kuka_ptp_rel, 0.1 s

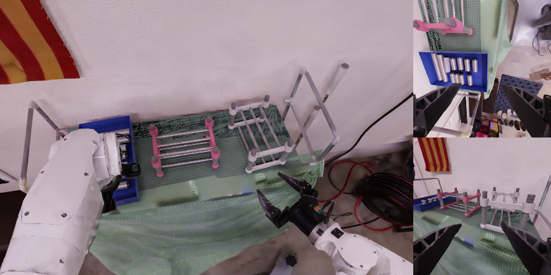R joints -76 -34 53 -124 58 16 -21, 485 -98 81, 86 45 -25, 45 -89 -3, 87. L joints -49 -62 69 -73 -48 16 -66, 527 337 165, 17 18 -97, -98 -5 -18, 88. Camera 264 126 813, 49 -8 -87, -16 -99 0

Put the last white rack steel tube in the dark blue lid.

END
